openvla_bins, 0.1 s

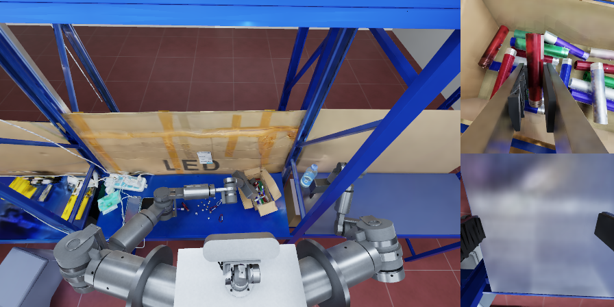R 517 244 1331, -3 59 81, 100 -4 6, 96. L 142 200 1377, 49 22 84, 51 71 -49, 12. Camera 1299, 1 -57 -82

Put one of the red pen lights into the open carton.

128 128 128 128 128 128 255 128 129 129 128 128 128 24
